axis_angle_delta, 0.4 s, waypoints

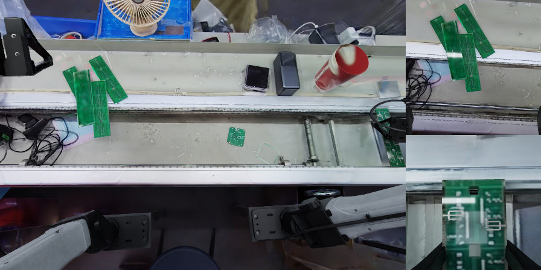R 253 -580 115, 49 -1 -87, -4 -100 -1, 44. L 278 279 419, 45 -1 -89, 2 -100 2, 98. Camera 65 10 684, 30 -5 -95, -5 -100 3

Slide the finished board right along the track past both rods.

right position: -0.1 0.0 -0.1; rotation: 0.08 1.00 0.05 0.4; gripper: 3.7
